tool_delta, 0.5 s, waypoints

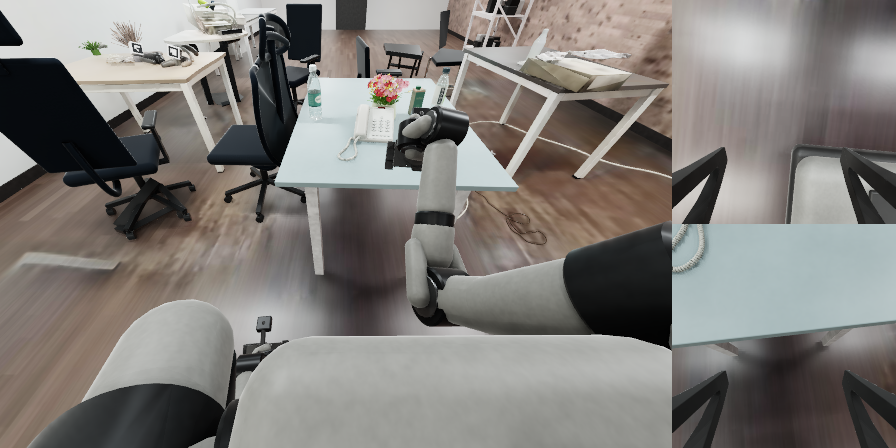R 197 352 565, 10 73 67, 99 0 -15, 89. L -216 846 239, -4 91 42, 100 0 9, 89. Base. Camera 478, 0 72 69, 100 0 0

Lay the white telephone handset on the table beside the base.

R500500500501500499500 L500500500501500500500 B525504500
